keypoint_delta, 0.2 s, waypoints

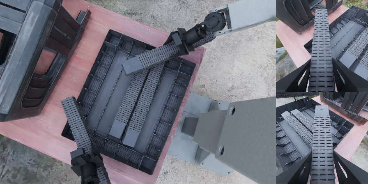R 128 802 272, -71 65 -27, -40 -5 92, 57. L -214 794 -132, -32 68 66, 92 6 38, 57. Camera 967, -1 99 11, 100 1 0

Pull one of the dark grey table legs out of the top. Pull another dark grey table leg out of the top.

R500504519476495533504497506 L504506481464496494500498494
